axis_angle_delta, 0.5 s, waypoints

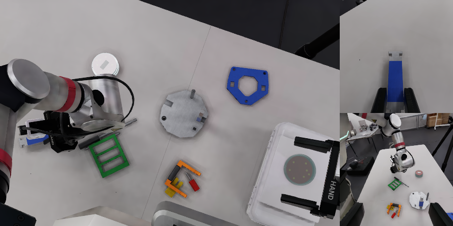R 242 -175 396, -7 94 -33, 99 2 -14, 88. L 160 349 40, -45 62 -65, 82 58 -1, 22. Camera 165 19 1067, 15 5 -99, 33 -94 0

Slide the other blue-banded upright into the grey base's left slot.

left position: 0.3 0.1 7.7; rotation: 0.96 -0.18 -0.19 0.3; gripper: 0.0
